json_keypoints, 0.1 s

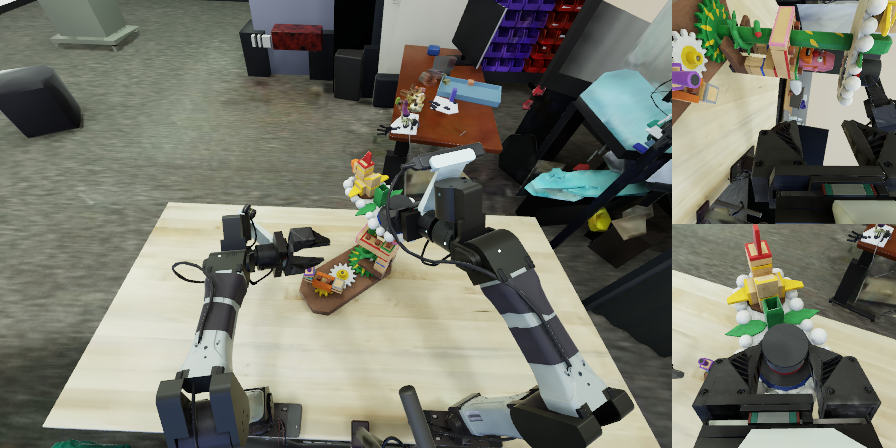R 401 -71 370, 81 30 -50, 36 -93 3, 58. L 329 118 284, 36 -90 -25, 8 -24 97, 57. Camera -58 76 865, 63 1 -78, 4 -100 2
{"right": {"points": [303.3, -106.6, 429.7, 386.8, -34.6, 368.5, 414.9, -106.9, 370.8]}, "left": {"points": [286.5, 225.8, 314.7, 332.7, 108.8, 321.7, 326.2, 127.2, 247.0]}}

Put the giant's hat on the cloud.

{"right": {"points": [304.6, -105.2, 423.8, 394.1, -52.9, 360.7, 407.3, -86.6, 361.7]}, "left": {"points": [286.6, 225.8, 314.8, 332.8, 108.7, 321.9, 326.1, 127.3, 246.8]}}
